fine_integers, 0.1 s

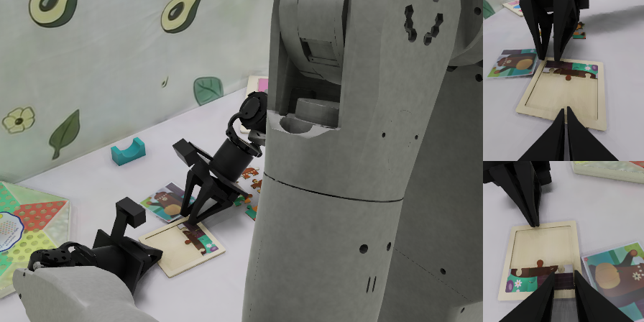R 418 109 27, 5 74 -68, 98 -15 -9, 23. L 382 206 17, 12 -89 -45, -99 -13 -1, 3. Camera -329 611 823, 61 -51 -61, -64 -77 0
41788,10899,2659,-18794,-15546,-7396,2282,38228,20631,1737,16538,-14706,10331,335

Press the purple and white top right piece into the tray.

41490,10682,1836,-18799,-15565,-7415,224,38228,20631,1738,16538,-14705,10332,372
